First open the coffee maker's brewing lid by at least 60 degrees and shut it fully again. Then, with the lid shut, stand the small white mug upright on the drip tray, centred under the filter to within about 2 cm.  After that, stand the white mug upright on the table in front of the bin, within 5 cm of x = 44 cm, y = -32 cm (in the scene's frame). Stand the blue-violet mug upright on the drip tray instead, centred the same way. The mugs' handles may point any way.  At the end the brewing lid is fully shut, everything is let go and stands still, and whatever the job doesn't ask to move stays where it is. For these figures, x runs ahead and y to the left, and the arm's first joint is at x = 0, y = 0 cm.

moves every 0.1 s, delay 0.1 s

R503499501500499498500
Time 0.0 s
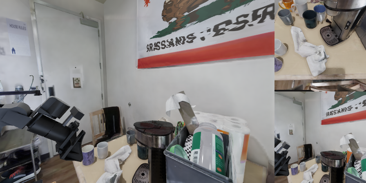C507 R440578350556569546563501422073

R506498503499498497500
R513494507498494492500
R520492510497491488500
R528490514496487483500
R533491517495485481500
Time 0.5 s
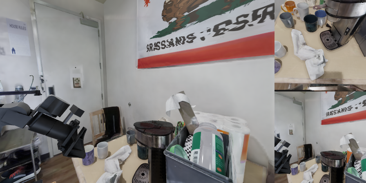C507 R443575351559564549566495425073

R535492520494483480500
R536492521493482480500
R537490520494482479500
R538488521494482479500
R537488521494481478500
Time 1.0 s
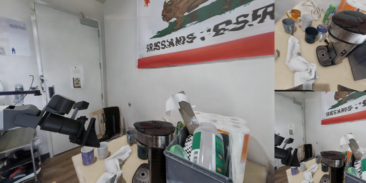C507 R454571357564552556575473439073

R537488522494481478500
R536489522494481478500
R536489522494481478500
R535489523494481478500
R535489523494480478500
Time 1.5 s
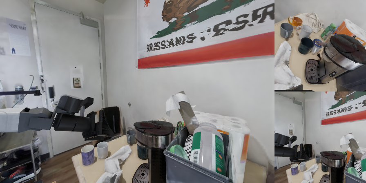C507 R468566363564539566575450456073

R533490522494481479500
R529492520495483481500
R523495517495485484500
R519498515496486487500
R516500513496488490500
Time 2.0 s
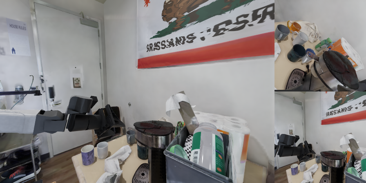C507 R478560369560528575567431472073

R514503511497490492500
R512506510497492494500
R511508510497492495500
R510510508497494497500
R510509507497494497500
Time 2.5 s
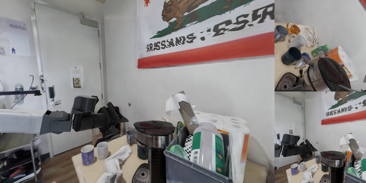C507 R482557372556523580561424479073

R511509507497494497500
R510510506498495498500
R508512505498496499500
R505514504498497500500
R505514504498497501500
